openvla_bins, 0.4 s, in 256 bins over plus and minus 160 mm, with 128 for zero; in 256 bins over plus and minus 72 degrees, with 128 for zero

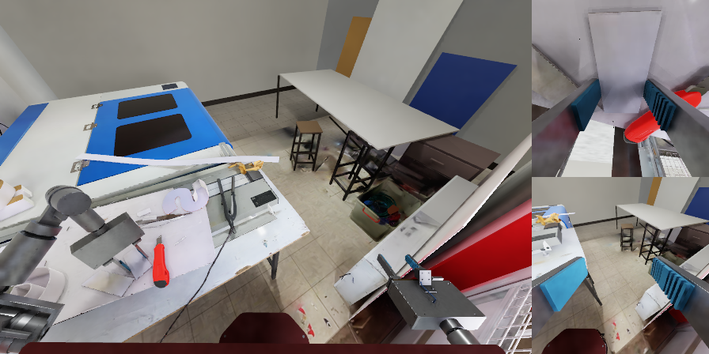R 380 244 530, -1 -38 92, 100 1 1, 74. L -439 284 609, 18 80 58, 63 -54 55, 50. Base. Camera 648, 1 -71 -70

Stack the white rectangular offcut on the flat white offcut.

128 128 128 128 128 128 255 118 125 109 128 127 126 24 128 128 128
